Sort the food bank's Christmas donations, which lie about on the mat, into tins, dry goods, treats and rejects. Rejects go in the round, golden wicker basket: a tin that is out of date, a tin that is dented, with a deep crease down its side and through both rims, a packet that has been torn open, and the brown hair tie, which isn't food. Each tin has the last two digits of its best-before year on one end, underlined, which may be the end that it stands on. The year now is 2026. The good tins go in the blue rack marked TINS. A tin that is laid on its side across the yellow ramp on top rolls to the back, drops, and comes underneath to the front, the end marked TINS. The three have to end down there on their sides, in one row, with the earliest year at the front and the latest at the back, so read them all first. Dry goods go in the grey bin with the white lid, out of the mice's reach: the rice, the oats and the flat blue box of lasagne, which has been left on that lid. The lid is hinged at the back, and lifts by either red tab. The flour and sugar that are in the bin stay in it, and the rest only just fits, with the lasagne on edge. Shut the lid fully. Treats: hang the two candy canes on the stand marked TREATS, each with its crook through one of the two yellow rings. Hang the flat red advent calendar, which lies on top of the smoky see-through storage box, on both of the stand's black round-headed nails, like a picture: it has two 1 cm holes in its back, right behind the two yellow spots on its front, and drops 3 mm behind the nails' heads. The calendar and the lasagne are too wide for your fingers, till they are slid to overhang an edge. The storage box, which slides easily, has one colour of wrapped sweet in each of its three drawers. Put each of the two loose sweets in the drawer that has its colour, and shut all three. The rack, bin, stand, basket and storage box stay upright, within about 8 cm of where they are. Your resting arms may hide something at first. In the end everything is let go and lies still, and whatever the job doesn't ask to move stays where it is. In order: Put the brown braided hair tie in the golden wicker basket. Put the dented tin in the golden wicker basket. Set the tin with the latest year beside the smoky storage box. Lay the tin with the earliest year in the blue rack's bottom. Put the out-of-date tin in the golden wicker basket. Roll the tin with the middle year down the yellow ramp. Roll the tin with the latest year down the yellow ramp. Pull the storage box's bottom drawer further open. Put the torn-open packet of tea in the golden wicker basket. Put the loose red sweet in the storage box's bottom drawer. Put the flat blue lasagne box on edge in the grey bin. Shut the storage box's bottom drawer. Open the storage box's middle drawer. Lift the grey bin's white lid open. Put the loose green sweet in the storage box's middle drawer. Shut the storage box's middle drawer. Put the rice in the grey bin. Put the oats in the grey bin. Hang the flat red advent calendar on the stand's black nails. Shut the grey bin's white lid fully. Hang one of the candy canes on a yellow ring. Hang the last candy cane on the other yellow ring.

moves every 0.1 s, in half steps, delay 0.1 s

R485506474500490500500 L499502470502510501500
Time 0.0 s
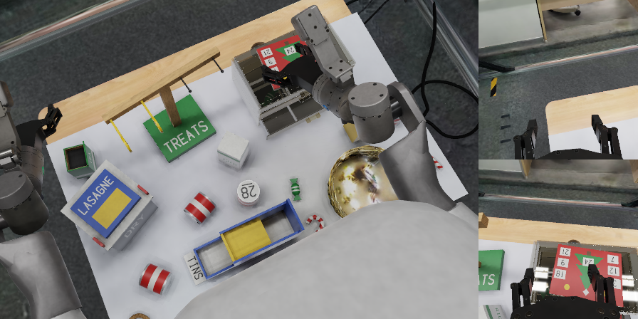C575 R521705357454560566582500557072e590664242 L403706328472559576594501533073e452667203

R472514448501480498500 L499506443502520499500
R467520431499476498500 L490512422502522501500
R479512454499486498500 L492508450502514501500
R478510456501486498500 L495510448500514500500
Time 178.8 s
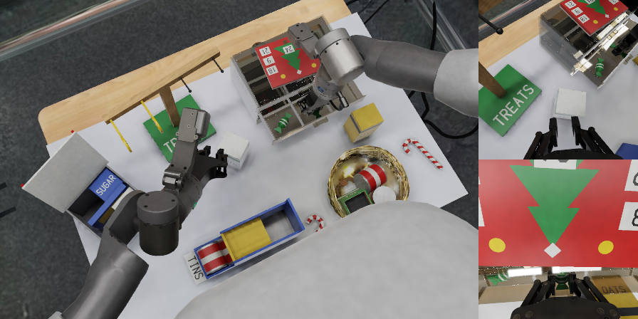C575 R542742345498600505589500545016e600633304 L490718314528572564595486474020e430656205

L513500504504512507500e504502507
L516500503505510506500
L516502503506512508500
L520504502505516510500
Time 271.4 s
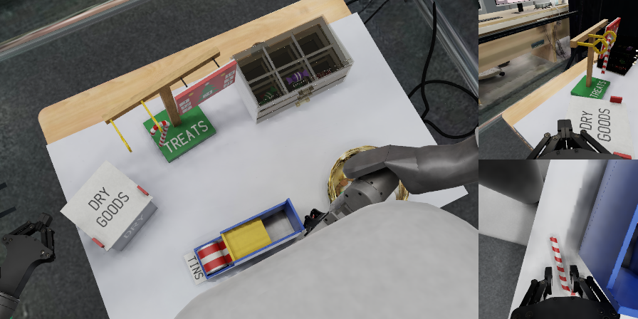C575 R540747274477595479430499571024e612629299 L417707281532520593595500467000e416633170

R499510496
R499512498
R499516498
R499516498
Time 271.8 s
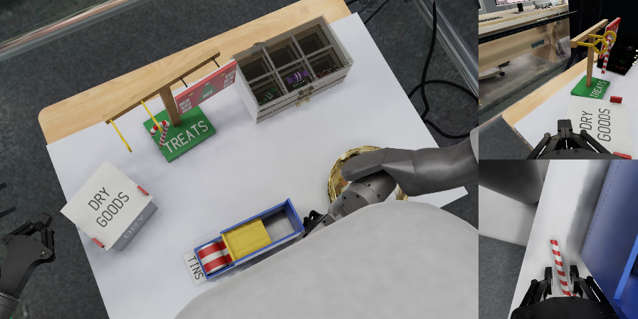C575 R539750273478595479430499571024e611630299 L417707281532520593595500467000e416633170

R499514498
R499508498
hold
hold
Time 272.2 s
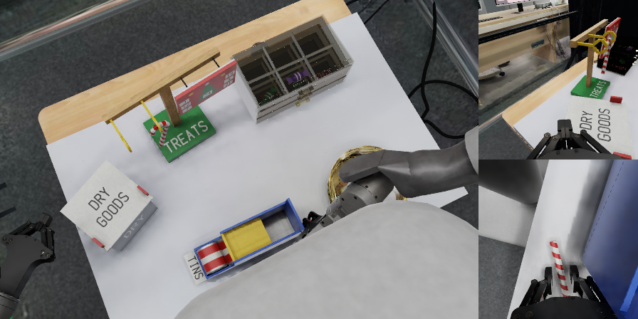C575 R539752273478595479430499571024e610632299 L417707281532520593595500467000e416633170

hold
R501502498499500498492
R501502498499500498492
R500504500500500500494
R501504502
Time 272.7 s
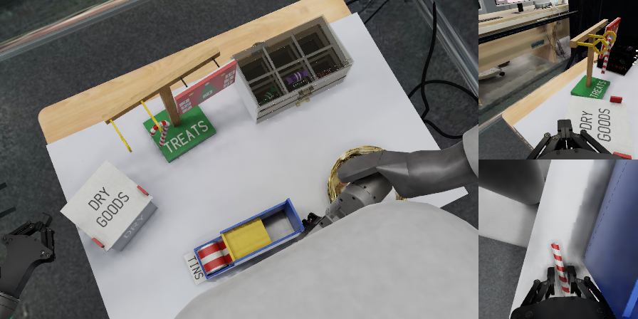C575 R539752273478595478430500571017e610632299 L417707281532520593595500467000e416633170

R501504502
R502504501
R502504501
R502504501
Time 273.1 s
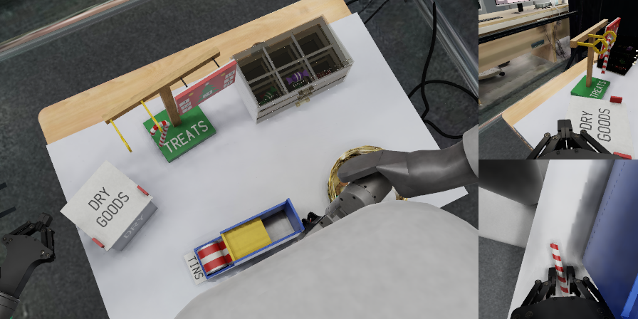C575 R539752273478595478430500571014e610632299 L417707281532520593595500467000e416633170

R502504501
R500500500
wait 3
R500500500500500500486
R500500500500500500486
R500500500500500500493
R500500500500500500493
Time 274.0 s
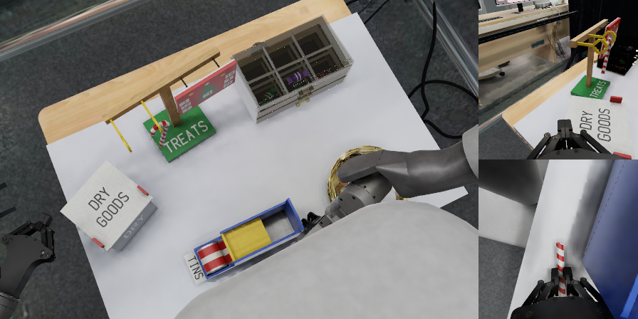C575 R539752273478595478430500571008e610632299 L417707281532520593595500467000e416633170

R500500500500500500493
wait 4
R506472502
R511444504
R511414512
R509400513
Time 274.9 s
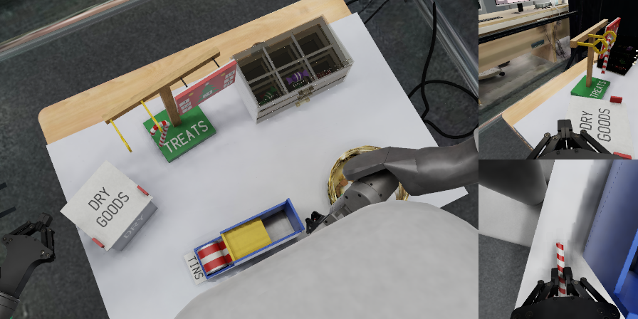C575 R540745273478595478430501571008e613627299 L417707281532520593595500467000e416633170

R502388515
R499382516
R468404524514498510493
R439430527526498518493
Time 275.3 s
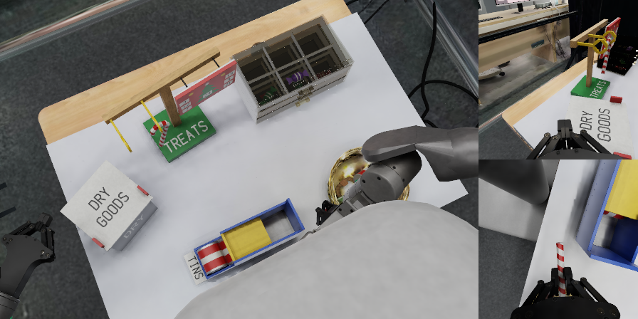C575 R541724275478595479430499571008e621616298 L417707281532520593595500467000e416633170

R425460519529496521493
R424478515527496521493
R446490505517496513493e487530500
R449492503517496513493e486532498
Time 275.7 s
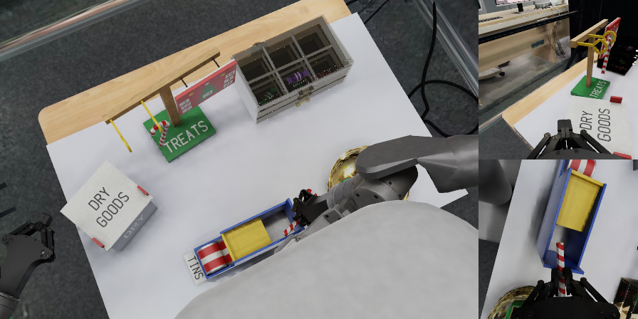C575 R527717280465594497430476567008e620617299 L417707281532520593595500467000e416633170

R436492510524496518493
R447490503519496514493
R449492501517496513493
R438492512524496518493
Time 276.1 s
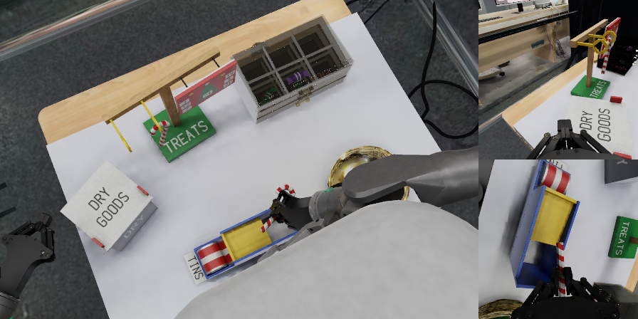C575 R517715282456589509432459561008e616624299 L417707281532520593595500467000e416633170

R450494506519498514493
R452496506517498512493
R438494512524496516493
R450494508519496514493
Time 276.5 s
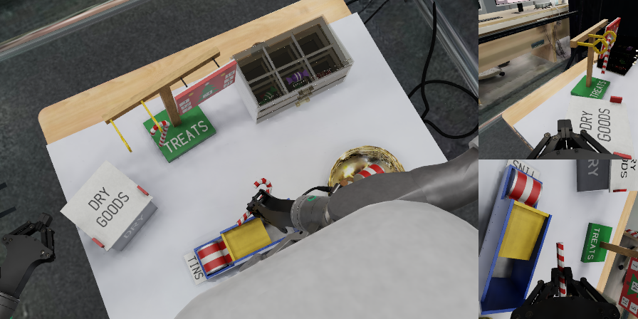C575 R505713285446581522436443552008e610630300 L417707281532520593595500467000e416633170

R453496504517498513493
R439494515524498516493
R448496505519496512493
R450496508519496512493e476536482
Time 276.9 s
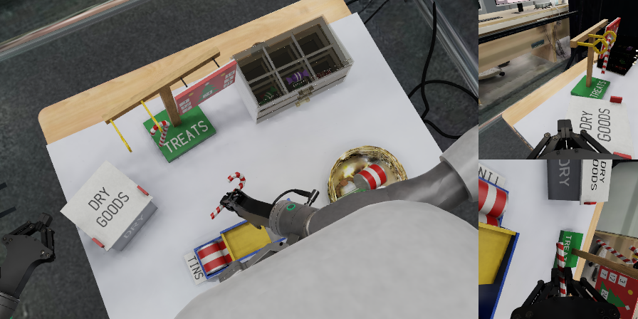C575 R493712287437570532442429541008e603637299 L417707281532520593595500467000e416633170

R439492515524498516493e472544477
R453498509517500513493
R449496510519498514493
R438492517524496516493
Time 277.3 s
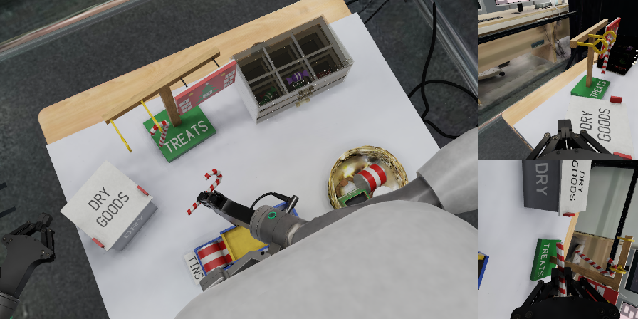C575 R483710289430558540449419528008e597644296 L417707281532520593595500467000e416633170

R449494510519498514493
R451496510519498512493e475532473
R439494515524498516493e466538467
R451496510517498513493
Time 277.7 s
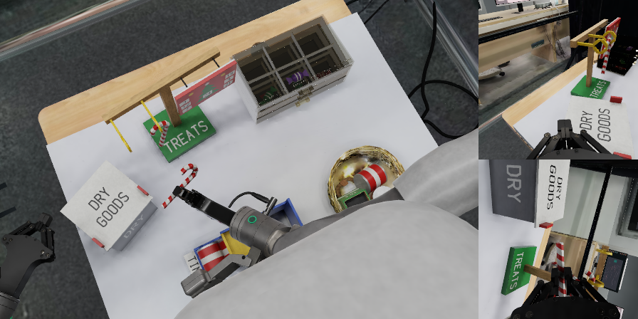C575 R471708292423543547458410513008e590649293 L417707281532520593595500467000e416633170

R455498511515498511493
R452494519519498512493
R451492516517498512493
R469498513510500507493e482518476
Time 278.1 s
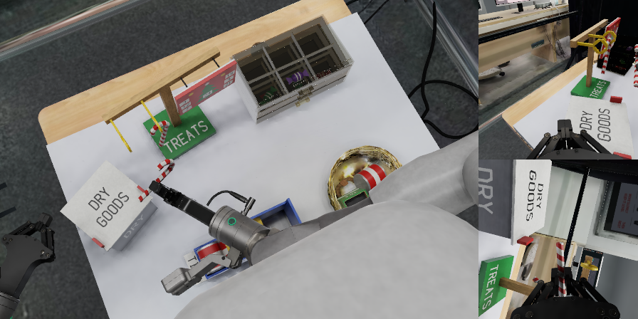C575 R461707295419530550466406501008e584654289 L417707281532520593595500467000e416633170

R476498516505500504493e491514481
R486502519
R485498521504500501493
R487496517
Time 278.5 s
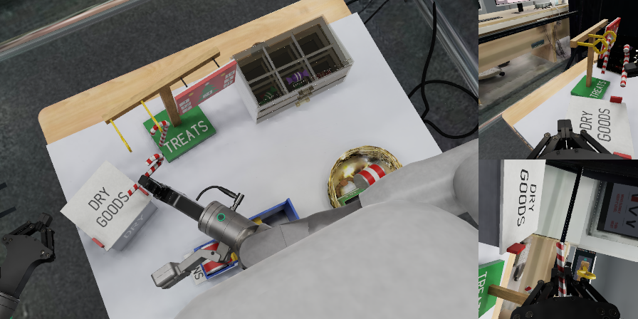C575 R457707297418526551468405497008e581656286 L417707281532520593595500467000e416633170

R487496515
R487496515
R489496515
R489496515501502502493e496506493
